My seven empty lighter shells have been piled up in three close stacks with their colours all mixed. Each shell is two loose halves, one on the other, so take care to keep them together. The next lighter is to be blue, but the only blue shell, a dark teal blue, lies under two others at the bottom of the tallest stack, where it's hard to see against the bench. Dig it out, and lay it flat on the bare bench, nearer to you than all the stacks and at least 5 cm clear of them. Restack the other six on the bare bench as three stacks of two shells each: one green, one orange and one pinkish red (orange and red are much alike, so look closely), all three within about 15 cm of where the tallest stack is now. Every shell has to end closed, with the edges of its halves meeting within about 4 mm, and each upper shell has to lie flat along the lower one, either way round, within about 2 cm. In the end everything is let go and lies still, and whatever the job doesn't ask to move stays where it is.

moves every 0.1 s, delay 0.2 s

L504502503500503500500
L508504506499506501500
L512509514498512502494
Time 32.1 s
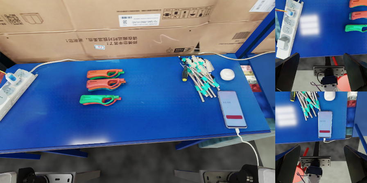C564 R590564307501587550600499501087 L414565306499586550600501500087

L515514522497517503494
L516515530498522505492
L518511535501525506495
L521512535502527505488
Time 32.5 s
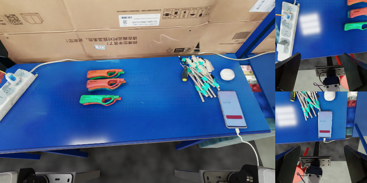C564 R590564307501587550600499501087 L417569311503589546599503487080

L523512535502528505489
L526514534502528504493
L528517534501529503500
L530519532501529503489
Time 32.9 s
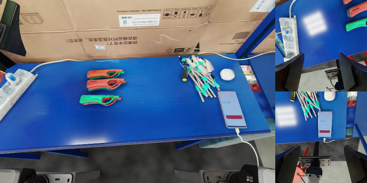C564 R590564307501587550600499501087 L423576320508591541593508463067

L531519531502529503494
L523510522503521501493
L524511521502521500500
L526515521501522500500
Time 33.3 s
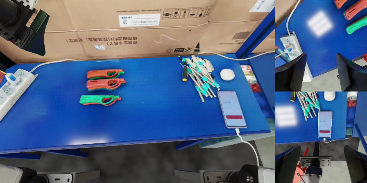C564 R590564307501587550600499501087 L431584328514593535580510441059

L523513518501519500500
L528517518501521500494
L530518518501523500494
L526515515501519500500
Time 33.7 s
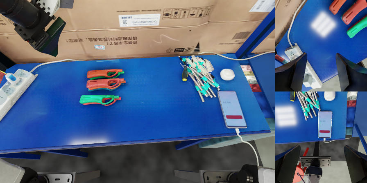C564 R590564307501587550600499501087 L436590333518593531569511428054

L529521515500521500500
L531522515500522499500
L526517512500519499500
L530522511499520499500
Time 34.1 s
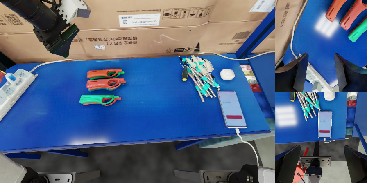C564 R590564307501587550600499501087 L443596337521594527554512417051

L532523511499522499500
L528519510500519499500
L529524506498519499500
L528527503498519498500
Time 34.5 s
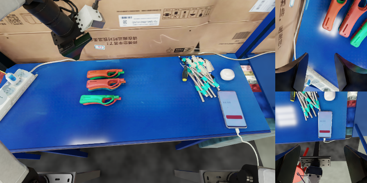C564 R590564307501587550600499501087 L451604339523595521538511408051

L528530501496519498500
L527533499496519499500
L525533498496517499500
L521528498496515498500
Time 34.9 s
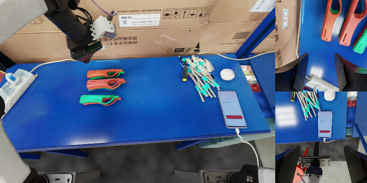C564 R590564307501587550600499501087 L457611341525596516523510403051

L518521498497511498500
L514519498497509498500
L511518497497507498500
L510518495497506498500
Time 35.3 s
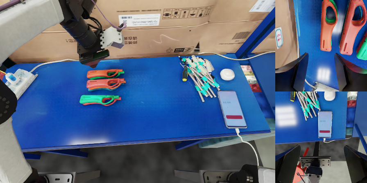C564 R590564307501587550600499501087 L461617342526596513513510401051

L509519495496505498500
L506516496496504497500
L503513497497503497500
L500512497496501497500
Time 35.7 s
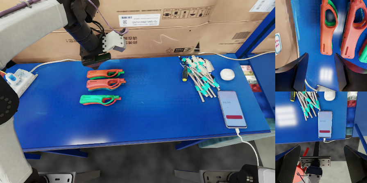C564 R590564307501587550600499501087 L462620342526596512510510401051

L500511496496501498500
L501508497497501498500
L501508496496501498500
L500508496496501498500
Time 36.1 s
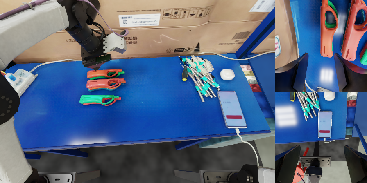C564 R590564307501587550600499501087 L462622342526596512510510401051

L500507495496501498500
L500507495496501498500
L500507495496501498500
L500507495496501498500
L500507495496501498500
L500507496496501498500
L501506496497501499500
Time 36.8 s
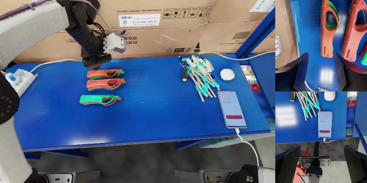C564 R590564307501587550600499501087 L462622342527596512510510401051

L501504497
L501501497
L501501498
L501501498
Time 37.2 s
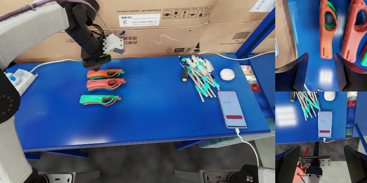C564 R590564307501587550600499501087 L462623342528595510510508401051

L501501498
L501501498
L501501498
L501501498
L501501498
L501501498
L501501498
L501501498
L506495496502500499500
L512488494505499497500
L511494495506499497500
L512494500508499497500
L510497506508499497500
L507500508507498497500
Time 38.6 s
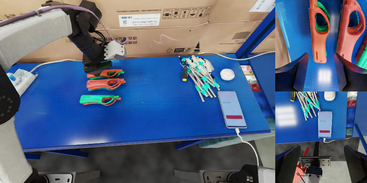C564 R590564307501587550600499501087 L463629337527596506508504400051

L506502508505498498500
L505503507504498498500
L505503507503498499500
L505506504
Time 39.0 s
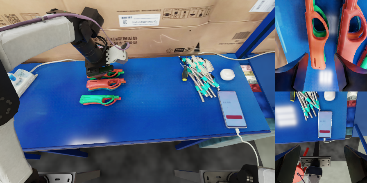C564 R590564307501587550600499501087 L464632338528596508508506401051

L504506503
L502506503
L500505505
L498505506
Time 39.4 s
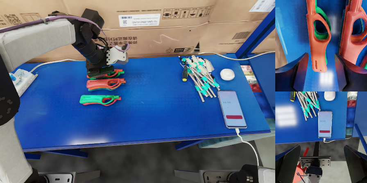C564 R590564307501587550600499501087 L464634338528596509508507401051

L497506506
L497505505
L498502506
L498500506
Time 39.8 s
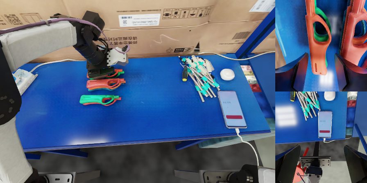C564 R590564307501587550600499501087 L464636338528596509508507401051

L499499506
L499498505
L499498505
L499498505
L499498505
L499498505
L499499505
L500499504
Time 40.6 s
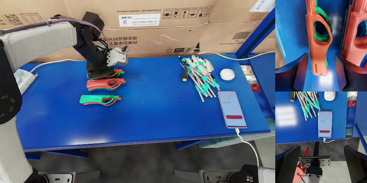C564 R590564307501587550600499501087 L463636339528595509509507401051

L500499502
L501499502
hold
hold
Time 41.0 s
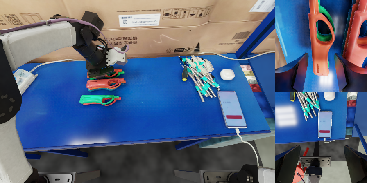C564 R590564307501587550600499501087 L463636339529595510509508401051

hold
L500499501500500500494
L500499501500500500494
L500499501500500500488
L500498501501500500488
L500498501501500500488
L500498501501500500488
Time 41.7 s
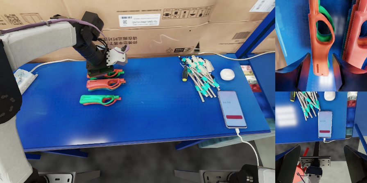C564 R590564307501587550600499501087 L463637339528595510509508401036

L500498501501500500488
L500498500500500500488
L500498500500500500494
L500498500500500500494
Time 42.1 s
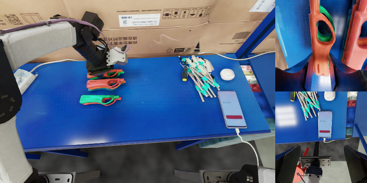C564 R590564307501587550600499501087 L463636339528595510509508401028

L500479500502500499494
L500460500504500499504
L504448498505498500500
L508438495505497501500
